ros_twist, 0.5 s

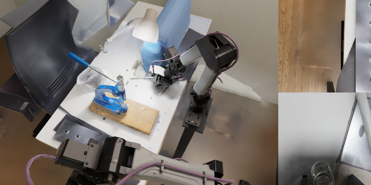R 237 -320 14, 51 14 -85, 27 -96 1, 32. L 270 278 323, 49 2 -87, 3 -100 0, 90. Camera 53 369 977, 22 -51 -83, -92 -39 0

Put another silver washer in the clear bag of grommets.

right_twist: {linear: {x: 0.001, y: -0.001, z: 0.000}, angular: {x: 0.01, y: 0.00, z: 0.01}}
right_gripper: {position: 0.011}
left_twist: {linear: {x: 0.000, y: 0.000, z: 0.000}, angular: {x: 0.00, y: 0.00, z: 0.00}}
left_gripper: {position: 0.090}
